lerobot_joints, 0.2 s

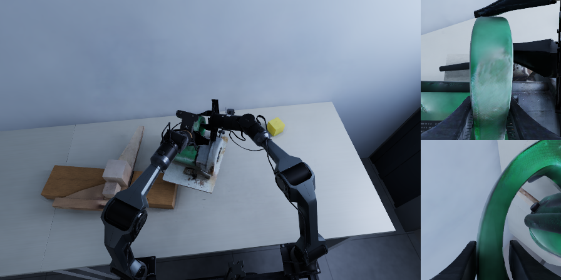R joints 23 124 -105 70 36 52, 515 29 244, 49 78 -38, -74 14 -66, 30. L joints -31 106 -92 6 42 -11, 443 60 239, 61 -24 -76, -38 -93 -1, 29. Camera -125 32 1053, 55 -4 -83, -9 -100 -2
{"right_j1.pos": 22.9, "right_j2.pos": 123.8, "right_j3.pos": -104.7, "right_j4.pos": 70.5, "right_j5.pos": 36.1, "right_j6.pos": 51.9, "right_grip.pos": 31, "left_j1.pos": -30.5, "left_j2.pos": 106.0, "left_j3.pos": -92.1, "left_j4.pos": 6.4, "left_j5.pos": 41.9, "left_j6.pos": -10.9, "left_grip.pos": 29}

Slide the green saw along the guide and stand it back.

{"right_j1.pos": 19.4, "right_j2.pos": 121.3, "right_j3.pos": -102.3, "right_j4.pos": 72.8, "right_j5.pos": 36.5, "right_j6.pos": 49.6, "right_grip.pos": 0, "left_j1.pos": -32.3, "left_j2.pos": 110.0, "left_j3.pos": -102.1, "left_j4.pos": 5.7, "left_j5.pos": 45.8, "left_j6.pos": -9.1, "left_grip.pos": 0}
